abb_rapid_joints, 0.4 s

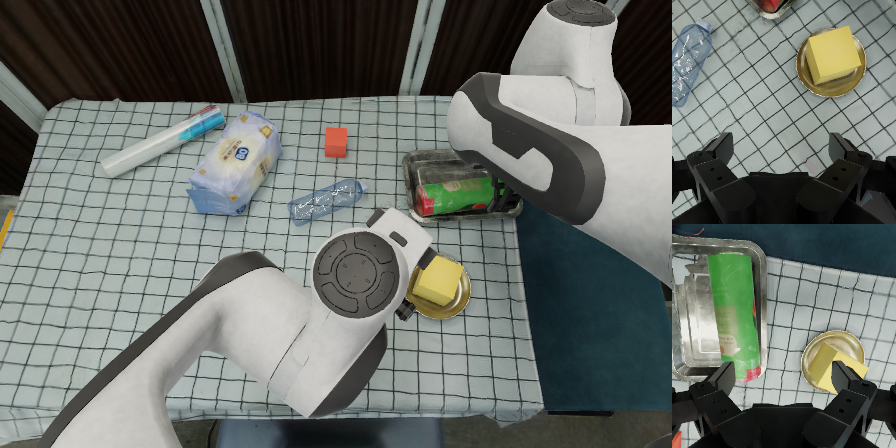R joints -1 9 -2 -119 -1 123 37, 545 -279 199, -10 -2 -99, -99 -11 10, 85. L joints 1 -14 -46 -149 -12 154 -39, 368 -74 206, 24 -13 -96, -64 -77 -6, 85. Camera 193 -16 836, 40 0 -92, 1 -100 0
T_ROB_R: MoveAbsJ [-0.8,9.3,-1.9,-119.4,-1.2,122.9,36.9], vmax, fine, tool0;
T_ROB_R: g_MoveTo 84.9;
T_ROB_L: MoveAbsJ [1.3,-14.3,-45.7,-149.2,-12.4,153.8,-39.2], vmax, fine, tool0;
T_ROB_L: g_MoveTo 85.0;

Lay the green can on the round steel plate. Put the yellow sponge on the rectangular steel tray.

T_ROB_R: MoveAbsJ [-1.4,19.7,-1.9,-107.5,-1.4,118.9,34.2], vmax, fine, tool0;
T_ROB_L: MoveAbsJ [13.6,0.9,-59.6,-141.5,17.3,157.6,-76.4], vmax, fine, tool0;
